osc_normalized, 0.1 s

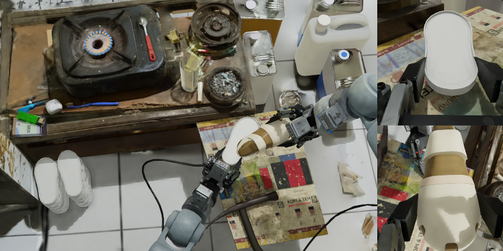R 566 -233 213, 3 60 -80, 82 44 36, 64. L 576 -142 35, 78 -52 -35, -56 -83 0, 54. Camera 138 14 1405, 36 -2 -93, -6 -100 0

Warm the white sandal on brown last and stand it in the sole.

[0.000, 0.000, 0.000, 0.000, 0.000, 0.000, 0.54, 0.004, 0.002, -0.015, 0.007, -0.004, -0.001, 0.74]
